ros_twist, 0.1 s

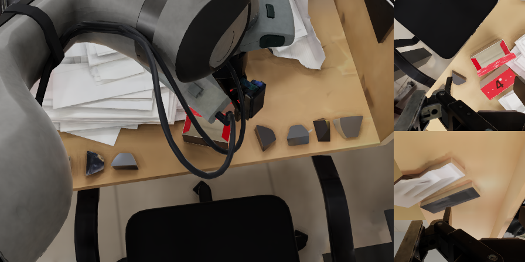R 353 -506 403, 51 -1 -86, -1 100 -2, 87. L 261 -53 227, -16 2 -99, 77 63 -11, 80. Camera 6 -11 861, 32 0 -95, -13 -99 -5

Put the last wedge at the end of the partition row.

right_twist: {linear: {x: 0.000, y: 0.000, z: 0.000}, angular: {x: 0.00, y: 0.00, z: 0.00}}
right_gripper: {position: 0.088}
left_twist: {linear: {x: -0.005, y: 0.070, z: 0.072}, angular: {x: 0.05, y: -0.12, z: 0.71}}
left_gripper: {position: 0.079}
